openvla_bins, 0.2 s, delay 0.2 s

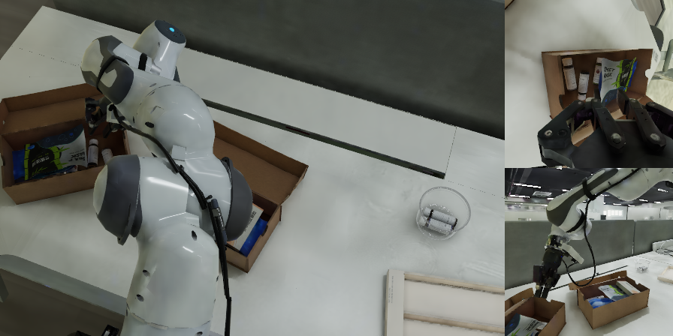R -357 -87 1333, -57 54 62, -79 -15 -60, 27. Camera 1253, 0 -50 -86

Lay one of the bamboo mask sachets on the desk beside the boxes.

128 128 128 128 129 129 87
